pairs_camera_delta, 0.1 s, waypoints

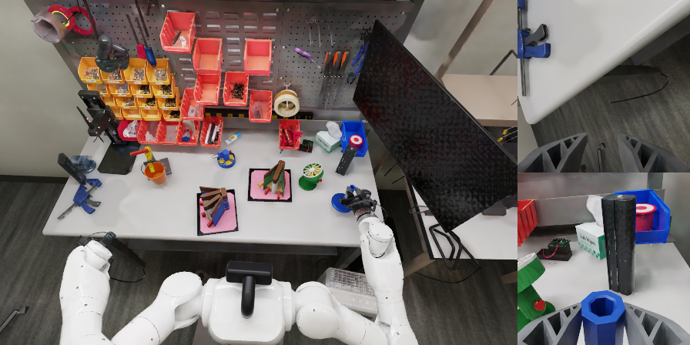R 400 74 1178, -2 -56 83, 100 6 6, 27. L -622 290 1052, -43 11 89, 68 70 24, 21. Camera 1198, 1 -54 -84

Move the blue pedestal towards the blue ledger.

R: position x=-62 y=-4 z=-91 rotation rx=+0.7 ry=-17.2 rz=-14.6 grip=-27 | L: position x=+1 y=+0 z=-1 rotation rx=+0.0 ry=+0.0 rz=-0.1 grip=+1
